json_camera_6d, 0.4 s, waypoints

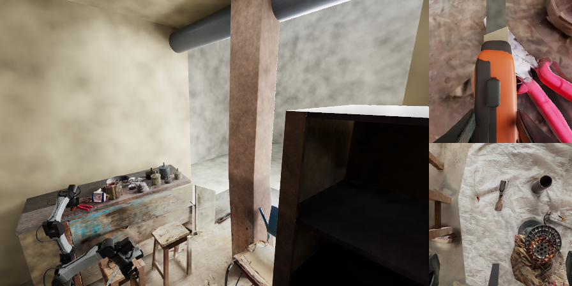R -466 732 1147, 33 80 50, 67 18 -72, 98. L -1190 531 1686, -37 59 71, 86 -8 51, 31. Camera 1274, 0 -98 -22
{"right": {"position": [-0.466, 0.732, 1.147], "rotation": [0.668, -0.573, 0.475, 0.667, 0.176, -0.724], "gripper": 0.098}, "left": {"position": [-1.190, 0.531, 1.686], "rotation": [-0.361, -0.800, 0.479, 0.856, -0.080, 0.510], "gripper": 0.031}}

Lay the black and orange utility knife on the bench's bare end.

{"right": {"position": [-0.466, 0.731, 1.147], "rotation": [0.668, -0.573, 0.475, 0.667, 0.176, -0.724], "gripper": 0.098}, "left": {"position": [-1.285, 0.528, 1.664], "rotation": [-0.558, -0.788, 0.260, 0.612, -0.178, 0.771], "gripper": 0.000}}
